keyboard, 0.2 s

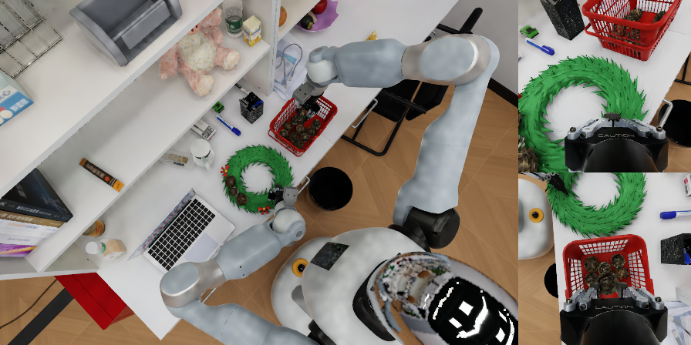R 159 1059 502, -8 99 -8, -70 0 71, 30. L 73 1189 279, -7 79 61, 98 15 -8, 0. Camera 1227, 0 96 27, 100 0 0

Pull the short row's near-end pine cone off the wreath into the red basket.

R> d24 f1 w32 q5 x12
